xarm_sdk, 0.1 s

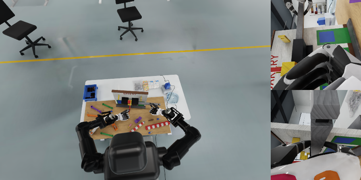R 474 -177 193, 78 63 1, 6 -6 -100, 19, tips -24 124 188, -26 165 195, -32 130 140, -50 131 137, -69 135 136. L 433 20 139, 65 -76 4, 10 4 -99, 6, tips 24 133 186, 25 162 191, 33 132 138, 50 134 137, 68 137 134. Camera 8 -25 1314, 49 -1 -87, -2 -100 0
right.set_servo_cartesian([473.8, -176.6, 192.8, -89.4, -4.7, -50.9])
right.set_gripper_position(160)
right.move_thumb(-24.3, 123.8, 187.8)
right.move_index(-26.0, 165.3, 194.6)
right.move_middle(-32.5, 129.8, 140.0)
right.move_ring(-50.0, 130.8, 137.4)
right.move_little(-69.3, 135.4, 136.0)
left.set_servo_cartesian([433.4, 20.1, 138.8, -87.8, 5.8, -139.5])
left.set_gripper_position(47)
left.move_thumb(23.8, 132.6, 186.5)
left.move_index(25.0, 162.2, 191.4)
left.move_middle(32.8, 132.1, 138.5)
left.move_ring(49.8, 134.0, 136.9)
left.move_little(68.3, 136.7, 134.5)

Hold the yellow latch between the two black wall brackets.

right.set_servo_cartesian([473.6, -176.6, 192.6, -89.4, -4.6, -51.0])
right.set_gripper_position(0)
right.move_thumb(-24.3, 123.3, 187.9)
right.move_index(-25.9, 165.1, 194.5)
left.set_servo_cartesian([433.5, 20.2, 133.8, -87.9, 5.9, -139.5])
left.set_gripper_position(0)
left.move_thumb(23.9, 132.4, 186.6)
